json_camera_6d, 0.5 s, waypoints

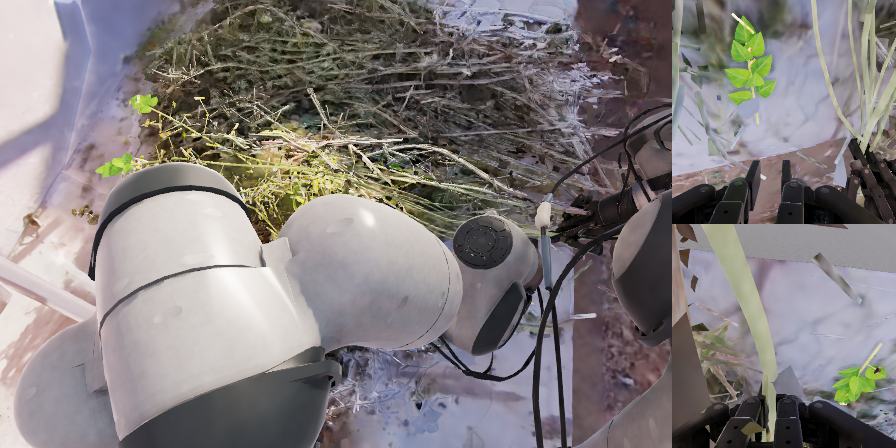R 467 26 858, -47 34 81, -10 89 -44, 10. L 368 107 760, 55 24 80, 24 -96 13, 22. Camera 915, -11 -45 -89
{"right": {"position": [0.467, 0.026, 0.858], "rotation": [0.875, 0.287, 0.390, -0.099, 0.894, -0.438], "gripper": 0.010}, "left": {"position": [0.368, 0.107, 0.760], "rotation": [-0.801, -0.121, 0.586, 0.240, -0.962, 0.129], "gripper": 0.022}}

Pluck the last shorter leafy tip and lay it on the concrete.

{"right": {"position": [0.467, 0.026, 0.858], "rotation": [0.875, 0.288, 0.390, -0.099, 0.893, -0.439], "gripper": 0.000}, "left": {"position": [0.249, 0.047, 0.715], "rotation": [-0.827, -0.033, 0.561, 0.202, -0.949, 0.242], "gripper": 0.022}}
